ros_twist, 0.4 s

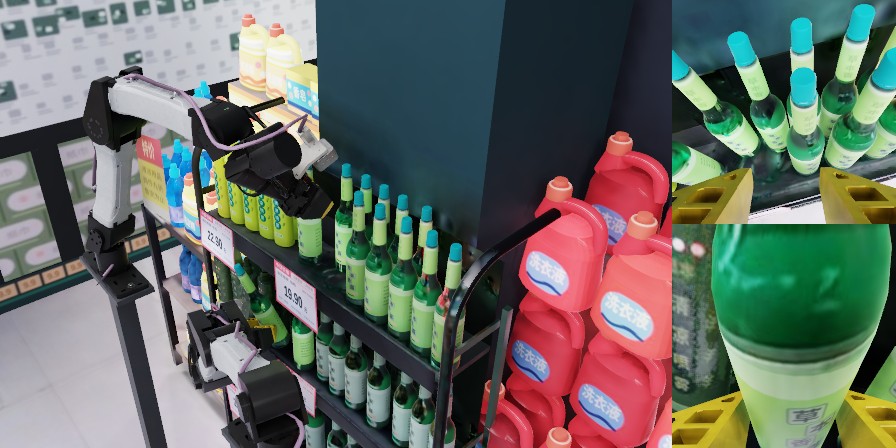R 274 167 -208, 100 4 -3, 5 -96 28, 44. L 269 -71 242, 81 -10 -58, -19 -98 -9, 35. Camera -324 -866 796, 53 67 -52, 78 -62 -1

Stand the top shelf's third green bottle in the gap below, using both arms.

right_twist: {linear: {x: 0.024, y: -0.016, z: -0.034}, angular: {x: 0.23, y: 0.38, z: 0.02}}
right_gripper: {position: 0.000}
left_twist: {linear: {x: 0.007, y: 0.005, z: 0.051}, angular: {x: -0.09, y: -0.10, z: 0.04}}
left_gripper: {position: 0.035}
